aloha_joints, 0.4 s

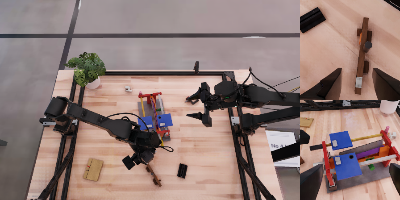R joints -5 54 51 -30 -1 0, 27 -147 273, 7 84 -54, 100 -8 0, 69. L joints -14 110 82 -35 17 32, -169 28 124, -39 -35 -85, -64 77 -3, 31. Camera -303 8 1029, 43 1 -90, 1 -100 -1
[-0.242, 1.926, 1.435, -0.615, 0.295, 0.558, 0.39, -0.086, 0.940, 0.898, -0.527, -0.018, -0.006, 0.86]

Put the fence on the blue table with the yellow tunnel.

[-0.287, 2.055, 1.510, -0.629, 0.328, 0.628, 0.38, -0.080, 0.916, 0.904, -0.542, -0.006, 0.012, 0.85]
